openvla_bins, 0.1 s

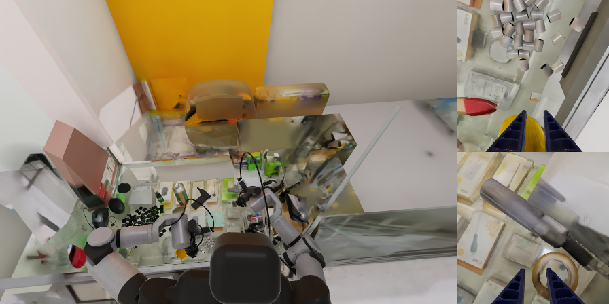R 80 260 1272, -27 9 96, 87 -39 29, 23. L -170 466 1078, 10 59 80, 45 69 -56, 19. Camera 1177, -2 -62 -78

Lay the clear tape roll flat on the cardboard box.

128 128 128 128 128 128 49 128 128 128 128 128 128 49
